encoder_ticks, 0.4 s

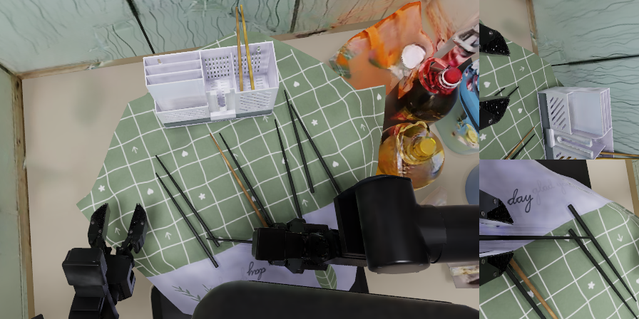R joints -31 -45 80 -133 -46 66 -16, 173 -31 47, 10 39 -91, 97 -23 1, 6. L joints 30 79 -42 -136 45 -14 51, 274 231 160, 82 -12 -57, -17 -99 -3, 19. Camera 176 35 908, 21 -3 -98, -16 -99 0
1700,1531,2958,533,1527,2800,1870,6,2388,2946,1573,504,2563,1892,2625,19

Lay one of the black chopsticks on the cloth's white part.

1599,1462,3146,480,1684,2734,2012,0,2388,2946,1573,504,2563,1892,2625,20
